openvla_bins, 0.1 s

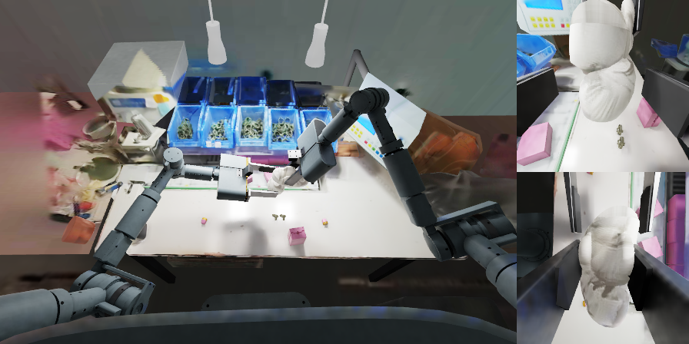R 96 13 756, -42 54 73, -2 -81 58, 37. L 45 31 799, 97 12 21, 2 82 -58, 88. Base. Head -2 54. Camera 853, 0 -58 -81

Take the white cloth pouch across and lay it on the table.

128 128 128 128 128 128 0 131 128 129 128 128 128 235 128 128 128 128 128
